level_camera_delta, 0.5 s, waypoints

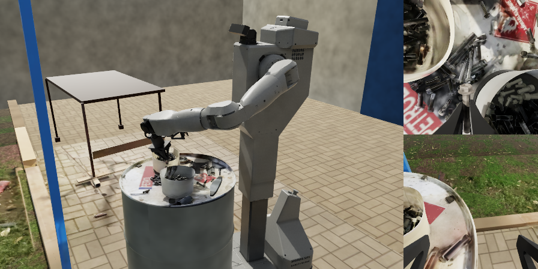R -183 733 2005, -88 33 -33, -35 -2 94, 89. L -180 741 1683, 35 92 20, 81 -18 -56, 7. Camera 875, 0 34 94, 100 0 0

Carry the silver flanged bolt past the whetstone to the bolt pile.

L481558497499499499493
